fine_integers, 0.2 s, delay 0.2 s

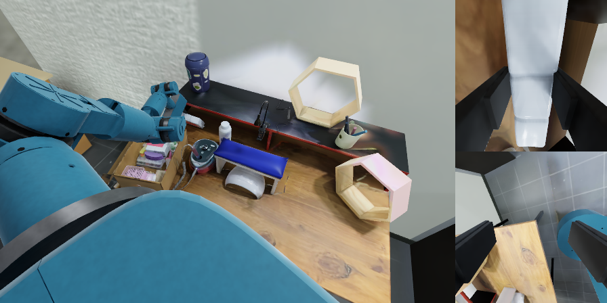R 384 -414 254, 27 1 -96, -96 -3 -27, 72. L 565 837 89, 49 16 -86, 82 26 52, 34. Base. Head 43 50. Camera 48 42 886, 48 43 -77, 68 -73 1
38417,-41358,25415,-21060,20440,-2789,7200,56451,83709,8892,16250,22282,6209,3442,0,0,0,7473,8777

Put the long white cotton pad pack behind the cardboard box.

38407,-41352,25428,-21066,20443,-2780,7200,55870,83078,7870,16558,22721,5402,5675,0,0,0,7468,8780
